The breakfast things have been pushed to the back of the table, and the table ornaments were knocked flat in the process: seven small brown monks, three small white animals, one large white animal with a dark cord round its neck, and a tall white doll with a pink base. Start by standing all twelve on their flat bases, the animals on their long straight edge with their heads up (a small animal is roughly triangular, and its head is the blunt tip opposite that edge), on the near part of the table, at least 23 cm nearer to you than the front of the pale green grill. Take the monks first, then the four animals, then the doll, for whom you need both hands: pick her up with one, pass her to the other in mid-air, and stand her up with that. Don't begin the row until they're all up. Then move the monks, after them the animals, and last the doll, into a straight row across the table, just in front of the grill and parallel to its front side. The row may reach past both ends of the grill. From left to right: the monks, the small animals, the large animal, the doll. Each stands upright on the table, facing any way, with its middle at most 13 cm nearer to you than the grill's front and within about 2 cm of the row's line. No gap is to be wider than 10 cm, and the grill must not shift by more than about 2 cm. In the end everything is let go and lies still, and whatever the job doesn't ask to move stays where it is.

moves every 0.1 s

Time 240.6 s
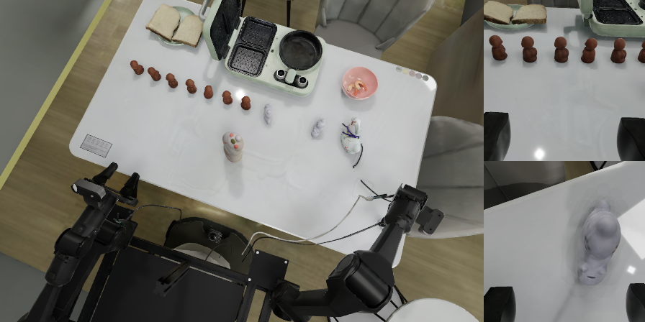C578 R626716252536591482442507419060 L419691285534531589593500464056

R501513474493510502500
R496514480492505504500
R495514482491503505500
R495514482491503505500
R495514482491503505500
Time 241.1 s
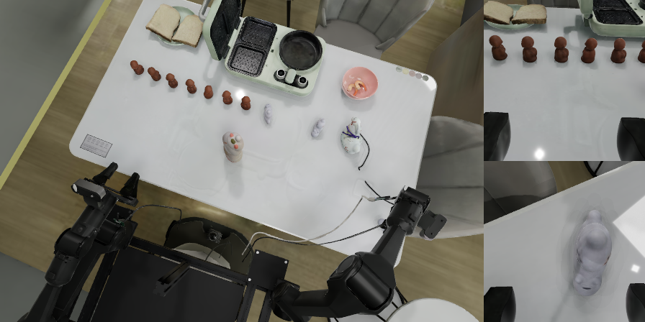C578 R627716249536591479436507423060 L419691285534531589593500464056

R496513485492503504500
R497511489494502503500
R498507494497501502500
R499503497
hold
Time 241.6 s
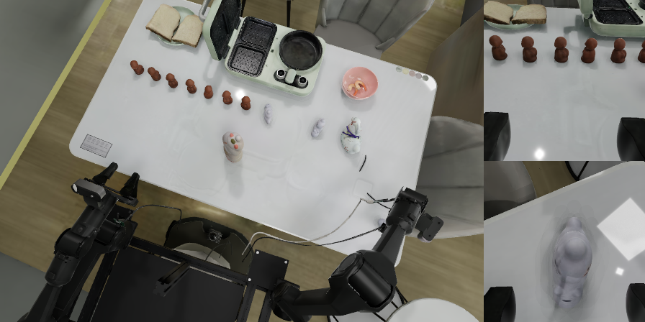C578 R626719246533591474435501424060 L419691285534531589593500464056

hold
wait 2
R504508498500503500500
R508516496500506499500
R510527493500507500500
R510532492500507500500
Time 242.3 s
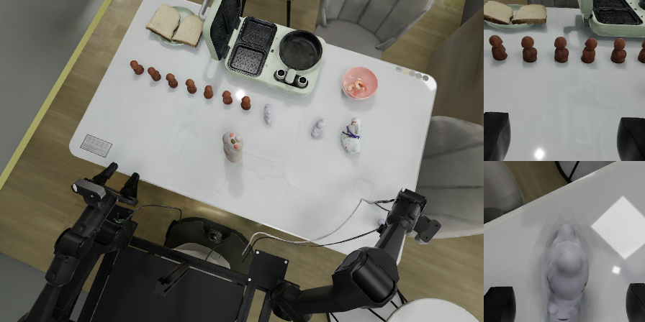C578 R628725244530591470430499428060 L419691285534531589593500464056

R509532493501504499500
R508529495
R507522497
R506517498
R504509500501500499460
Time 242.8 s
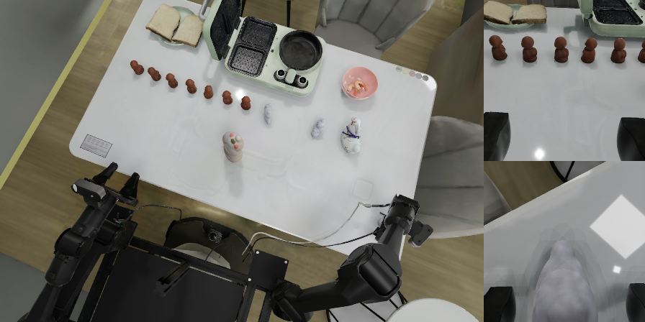C578 R630735241529590469428499431060 L419691285534531589593500464056

R503503501501500500460
R502500502501500500460
R502499502502500499469
R502499502502500499469
R501499503502500499469
R502489503
R502480503
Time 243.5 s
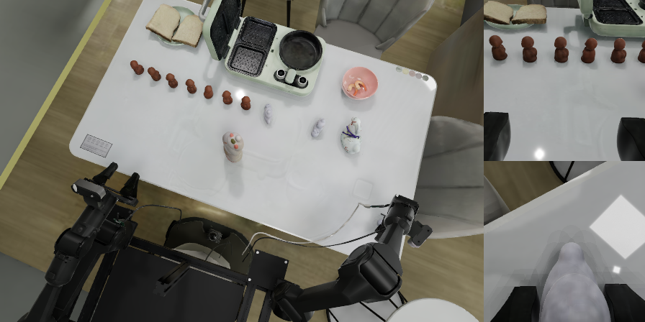C578 R630737240529590469428499431033 L419691285534531589593500464056

R502481503
R501484503
R499489502
R499492501
R499492502
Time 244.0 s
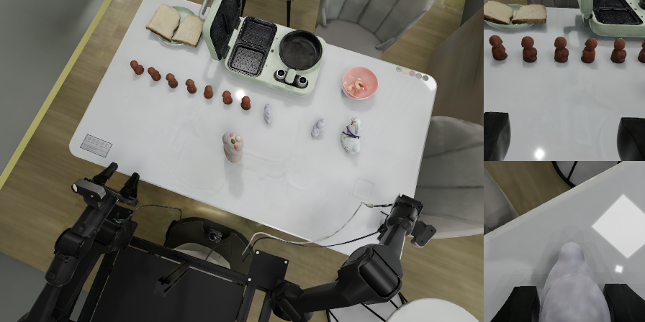C578 R631734241530591469428500431033 L419691285534531589593500464056

R499492502
R499493502
R499496501
R500498501
hold
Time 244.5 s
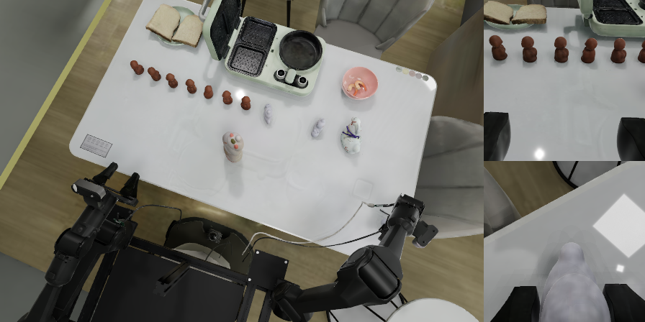C578 R631732241530591470428501431033 L419691285534531589593500464056

hold
R497487506500496500490
R494474511500493500490
R484469529501484500490
R475470544502476501490
R465475555503468501490
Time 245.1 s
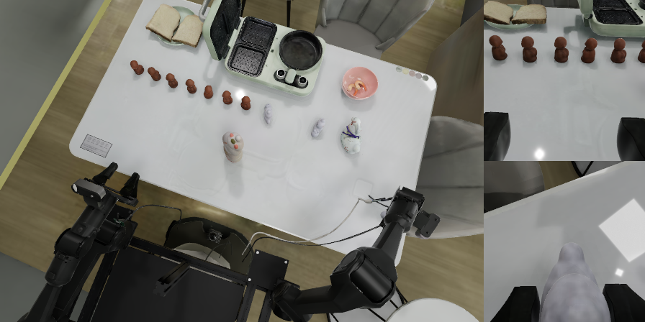C578 R625722250534591477442501419033 L419691285534531589593500464056

R460478562504463501490
R458480566505462500490
R458481568505461499490
R458486569505461498490
R457489571505461498490
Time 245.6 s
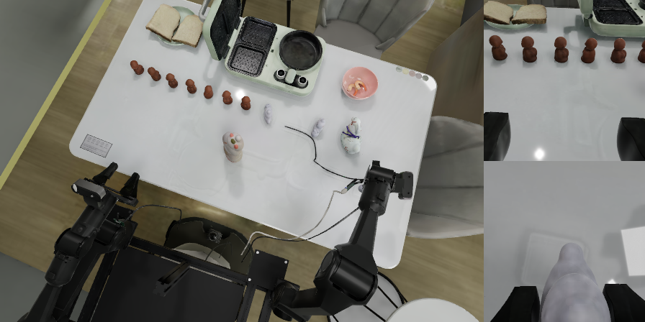C578 R607714275539592500491503400033 L419691285534531589593500464056

R456491572505462498490
R454493573505462498490
R452496573505463497490
R450497573506463497490
R449497573507464496490
